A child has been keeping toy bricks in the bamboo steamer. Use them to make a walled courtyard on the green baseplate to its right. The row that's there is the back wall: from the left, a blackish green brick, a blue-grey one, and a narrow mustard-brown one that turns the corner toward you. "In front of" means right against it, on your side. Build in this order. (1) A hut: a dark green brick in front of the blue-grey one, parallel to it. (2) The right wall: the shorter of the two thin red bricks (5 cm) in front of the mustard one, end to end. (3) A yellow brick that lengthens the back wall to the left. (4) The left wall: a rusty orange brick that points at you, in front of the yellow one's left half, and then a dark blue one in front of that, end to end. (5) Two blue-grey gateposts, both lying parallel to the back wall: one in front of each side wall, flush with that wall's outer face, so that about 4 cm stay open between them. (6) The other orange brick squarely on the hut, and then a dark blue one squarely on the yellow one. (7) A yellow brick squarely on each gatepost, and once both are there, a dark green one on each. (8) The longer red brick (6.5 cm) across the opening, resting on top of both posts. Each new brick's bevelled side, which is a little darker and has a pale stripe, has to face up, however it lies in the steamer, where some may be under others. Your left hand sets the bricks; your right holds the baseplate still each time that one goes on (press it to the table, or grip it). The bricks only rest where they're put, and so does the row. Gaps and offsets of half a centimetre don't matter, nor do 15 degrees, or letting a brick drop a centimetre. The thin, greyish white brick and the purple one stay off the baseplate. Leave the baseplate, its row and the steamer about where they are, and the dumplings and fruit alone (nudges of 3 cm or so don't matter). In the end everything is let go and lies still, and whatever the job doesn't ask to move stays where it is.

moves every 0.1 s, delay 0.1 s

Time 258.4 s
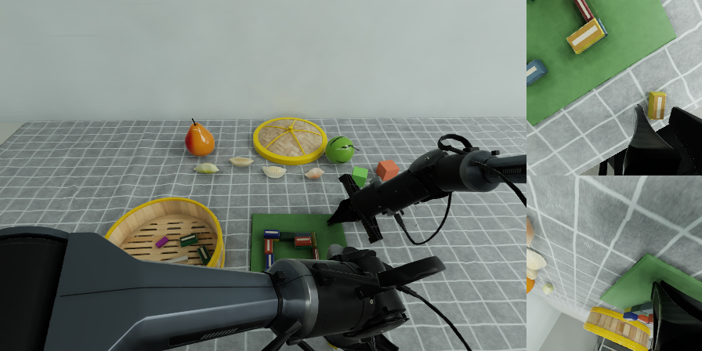C542 R538623350439579509530534411000 L529621295507599512584501445032

R501502499 L507506501
R501502499 L505507501
R500502499 L504508501
R500502499 L502506501
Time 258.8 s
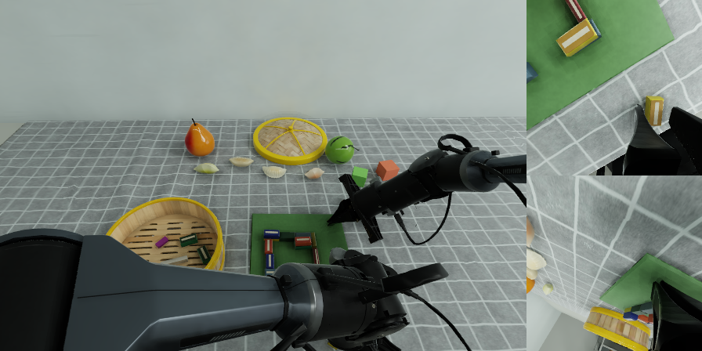C542 R538623350439579509530534411000 L531623295508599513584500445032

R501502499 L501504501
R501502499 L501503501
L501502501
R500502499 L500502501
R500502499
hold
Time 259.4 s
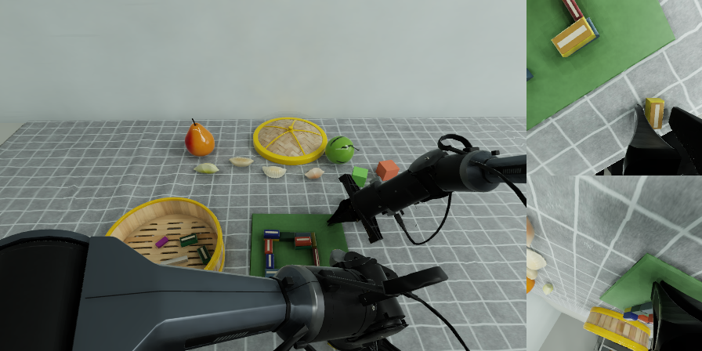C542 R538623350439579509530534411000 L531624295509599512584499446032

R501502499
R501501499
hold
R501502499
R501502499
R500502499 L500500500500500500495
R500502499 L500500500500500501495
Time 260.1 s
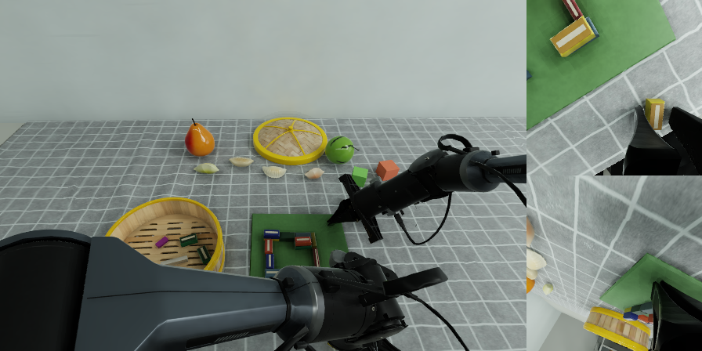C542 R538623350439579509530534411000 L531624295509599512584499446031

L500500500501500501490
R501502499 L500500500501500500490
R501502499 L500499500500501500490
R501501499 L501499499500501500490
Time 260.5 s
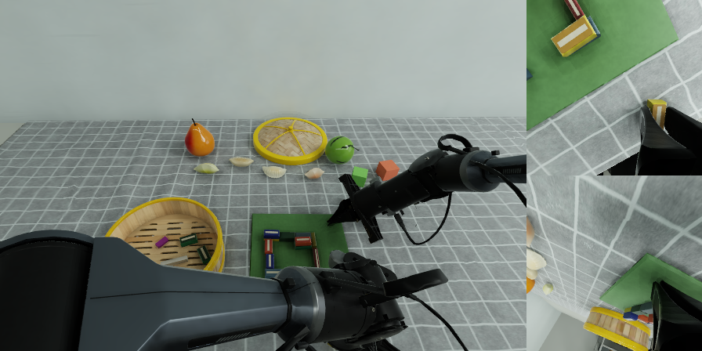C542 R538623350439579509530534411000 L531625295508599513584500446018

R501502499 L501499499500501500492
R501502499 L501499499500501500493
R500501499 L501499499500501500495
R500502499 L501499499500501500495
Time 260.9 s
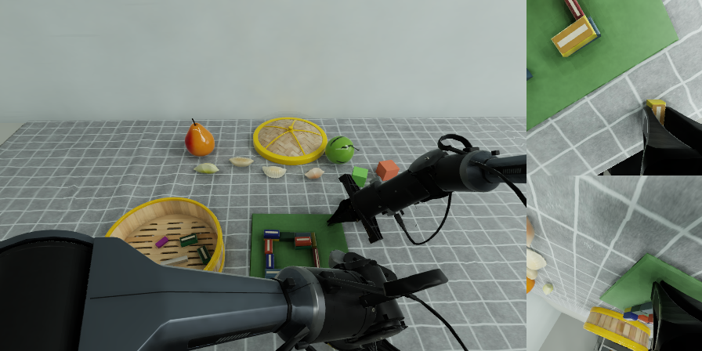C542 R538623350439579509530534411000 L531625295508599513584500446015

R500502499 L500499500500500500505
R501502499
R501502499
R501501499
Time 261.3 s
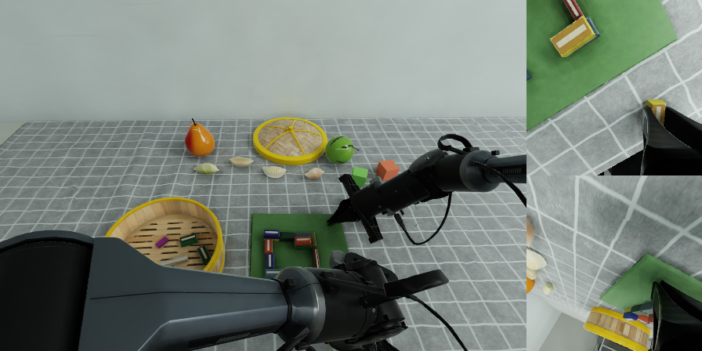C542 R538623350439579509530534411000 L531625295508599513584500446015

R501502499
R500502499
R500502499
R501502499
R501502499 L498489501500502501500
R501501499 L496478502500505501500
R500502499 L491475509500512502500
R500502499 L486477515500518501500
R501501499 L482484521499522501500
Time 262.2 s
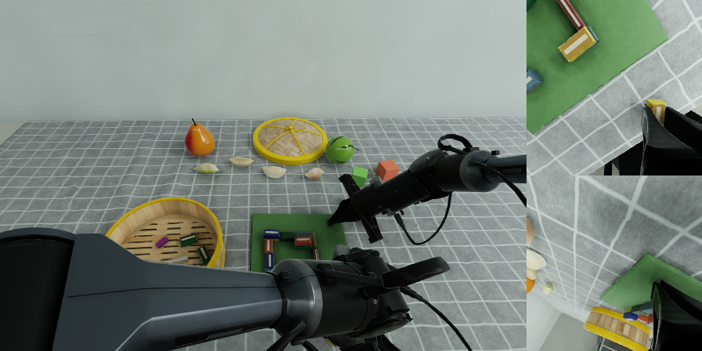C542 R538623350439579509530534411000 L530620295507599512579502438015

R501502499 L479490524499523501500
R501502499 L476495523499524501500
L476497523499525501500
R500501499 L477497523499525500500
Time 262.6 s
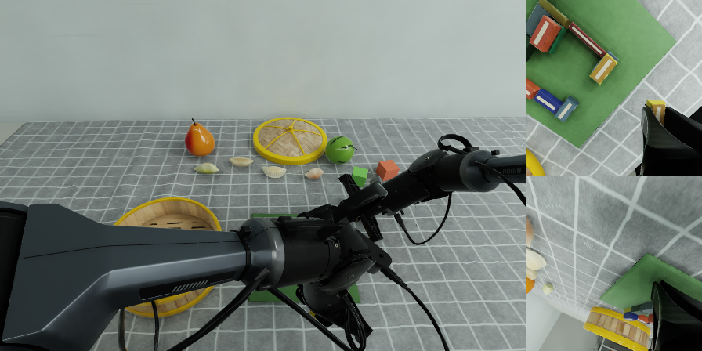C542 R538623350439579509530534411000 L524616303508599508560502420015

R500502499 L478497523499525499500
R500502499 L478497523499524499500
R501501499 L479498523500524499500
R501501499 L485498515500516499500
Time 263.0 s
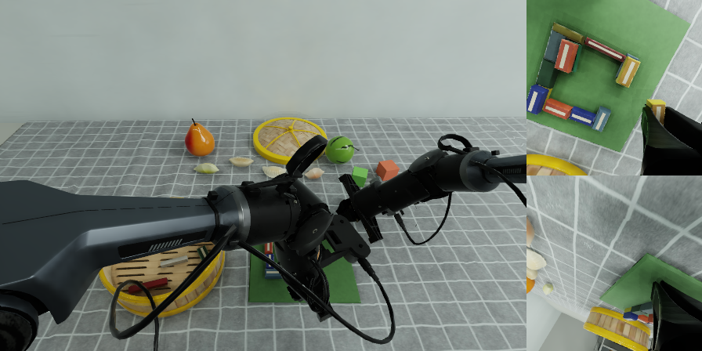C542 R538623350439579509530534411000 L517616310510599504536500407015

R501502499 L485499513500515499500
R501502499 L485499511499514499500
L484499511499514499500
R500502499 L488499508499509500500
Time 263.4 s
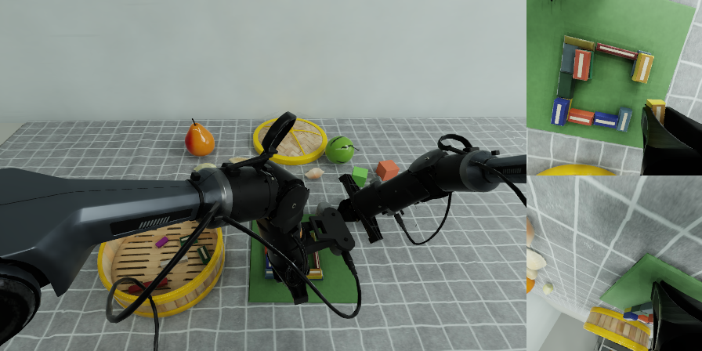C542 R538623350439579509530534411000 L513615315512599502518500402015

R500502499 L490500506499508500500
R500502499 L491500506499507499500
R501502499 L492499506500507499500
R501501499 L491499507500507499500
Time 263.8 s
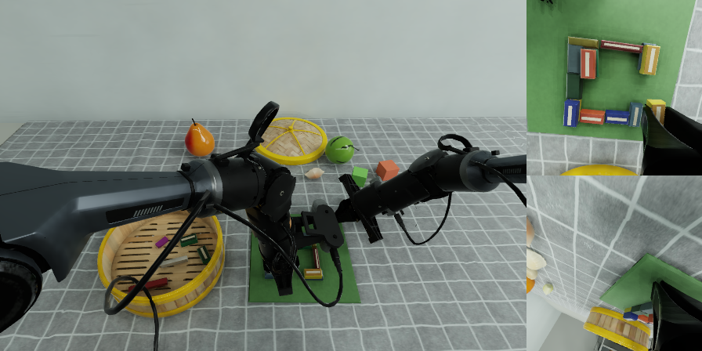C542 R538623350439579509530534411000 L511615318513599501508500400015

R501502499 L491500507500506499500
R501502499 L492500506499507499500
L493500505499505499500
R500502499 L495500503
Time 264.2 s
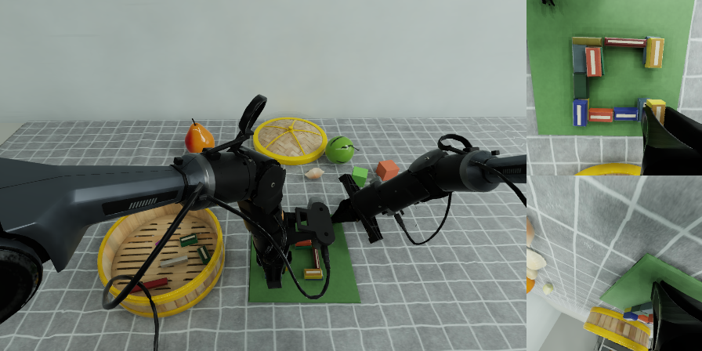C542 R538623350439579509530534411000 L508615320513599500500500400015

L497500502
R500502499 L498500501
R501502499
R501501499
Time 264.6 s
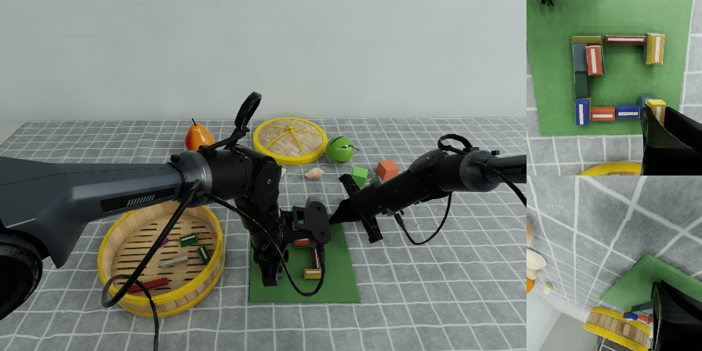C542 R538623350439579509530534411000 L508615320514599499498500400015

R501501499
R501502499
R500502499
R500502499
R501501499 L499504500500500502500
R501502499 L498507500500499504500
R501502499 L498509500499499505500
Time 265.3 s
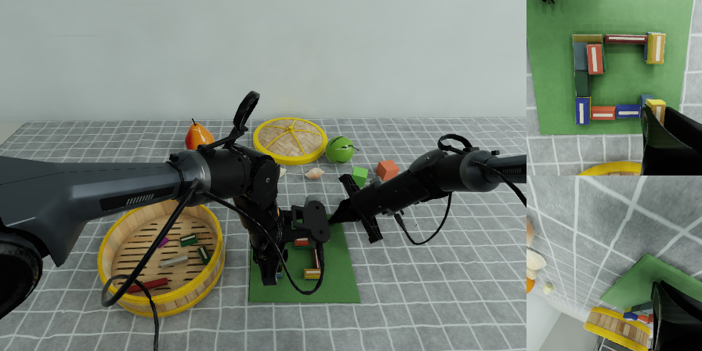C542 R538623350439579509530534411000 L507615321514599499498499400015

R500501499 L498509501500499505500
R500502499 L500509500500500503500
R501502499 L501510500
R501502499 L501508500
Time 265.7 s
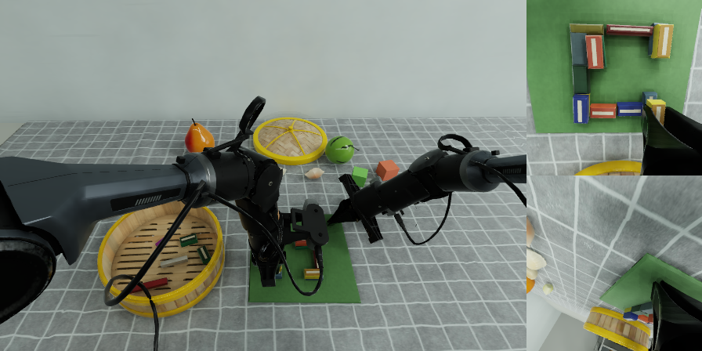C542 R538623350439579509530534411000 L506617321510599498500498400015

L501507499
R500501499 L501507499
R501501499 L501507499
R501502499 L501506499
R501502499 L501506499
R500502499 L501506500
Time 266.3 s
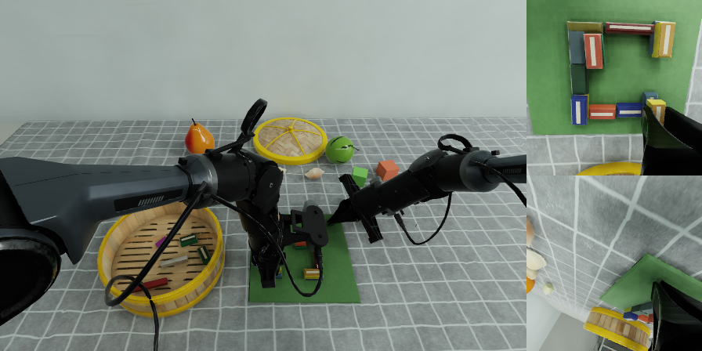C542 R538623350439579509530534411000 L506618321510600498500498400015

R500501499 L501505500
R501502499 L501503500
R501502499
R501501499
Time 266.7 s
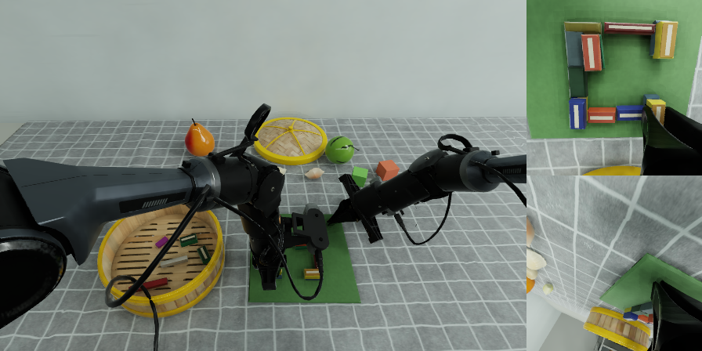C542 R538623350439579509530534411000 L506620321509600498499498400015

hold
R500502499
L500500500500500500536
R501502499 L500500500500500500536
R501501499 L500500500500500500523
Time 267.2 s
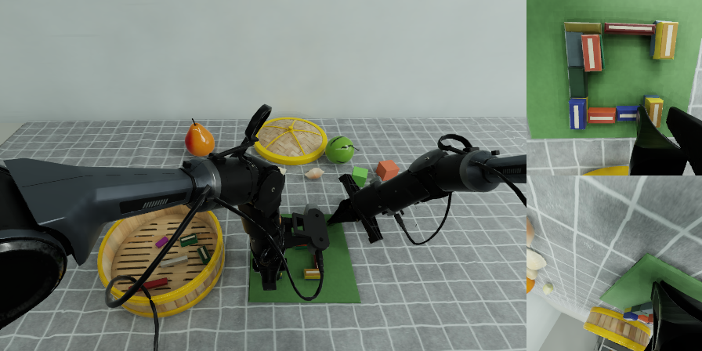C542 R538623350439579509530534411000 L506620321509600498499498400036

R501502499
R500502499
R500502499
R501502499
R501501499
hold
R500502499 L501491499500497501500
R500502499 L502482499500494501500
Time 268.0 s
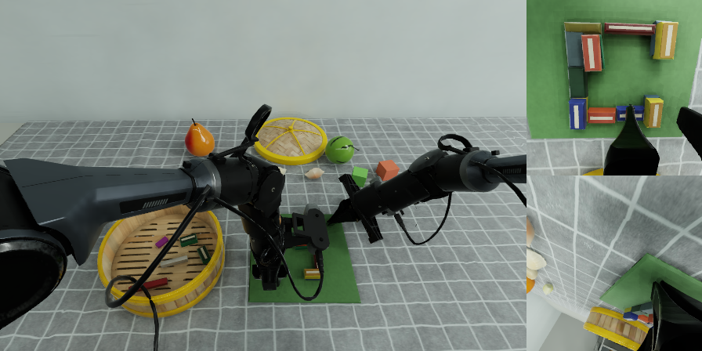C542 R538623350439579509530534411000 L506620321509600498499498400050

L505483499501487501500
R501502499 L508485500502481501500
R501501499 L510487500503477500500
R501502499 L511488501503476500500
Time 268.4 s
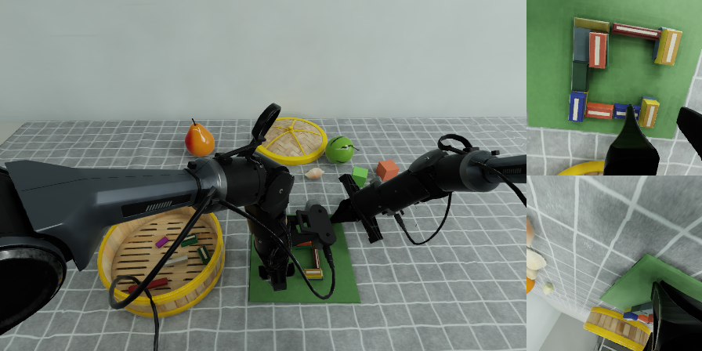C542 R538623350439579509530534411000 L508618320507600500514499401050

R501502499 L511489502503475499500
R500502499 L511490502504475499500
R500501499 L510492501504475499500
R500501499 L511493501504475499500
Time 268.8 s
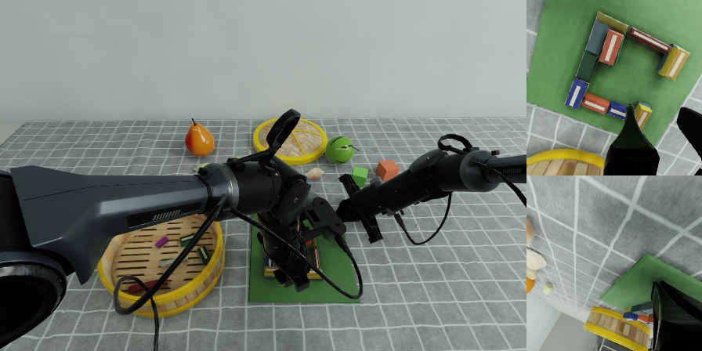C542 R538623350439579509530534411000 L511616319505600505540502409050

R501502499 L512493503504475498500
R501502499 L512494503504475497500
R501501499 L511494503504475497500
R501501499 L512494503504475497500
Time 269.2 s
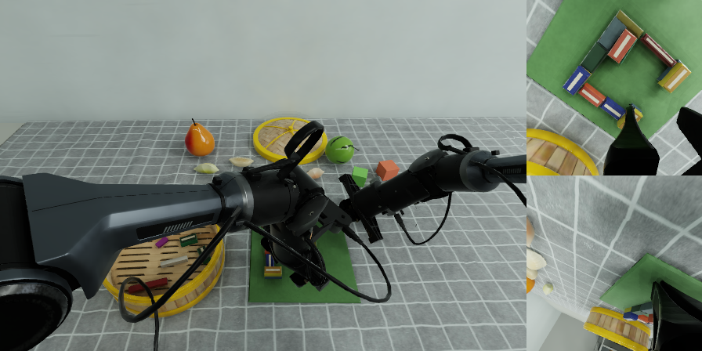C542 R538623350439579509530534411000 L514616319504599510564506423050

R501502499 L512494503505475497500
R500502499 L512495502505475497500
R500501499 L511495502505475497500
R500502499 L510495502504475496500
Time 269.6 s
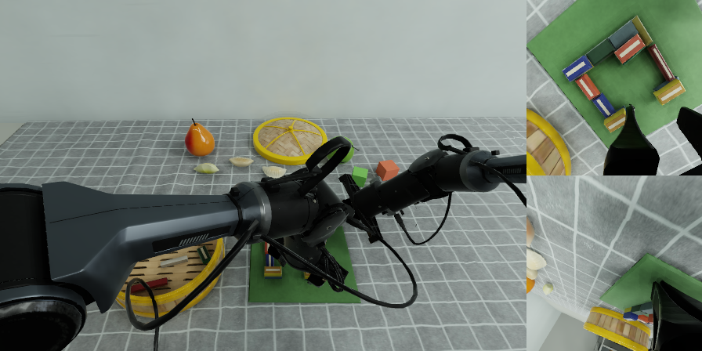C542 R538623350439579509530534411000 L518615319503599517582507444050

R501502499 L509494502504476496500
R501502499 L509494502505476496500
R501502499 L506495502504483497500
R501502499 L506495502504484497500
